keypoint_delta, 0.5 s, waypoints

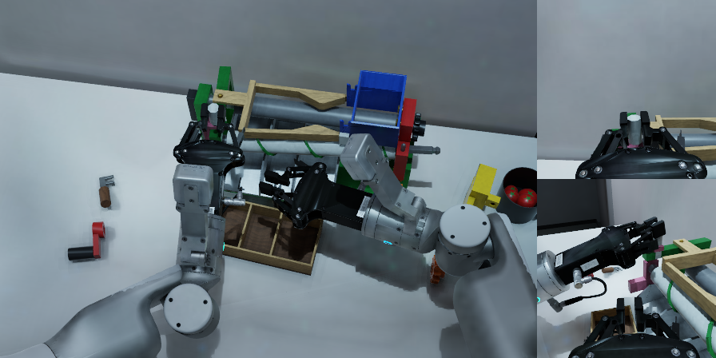R 4 908 504, -91 14 39, 40 0 92, 11. L -73 857 576, 8 -24 97, 99 -5 -9, 14. Camera 1043, 0 87 49, 100 0 0

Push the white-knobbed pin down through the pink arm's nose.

R500500500502500504498500496 L500502498515499499485502502
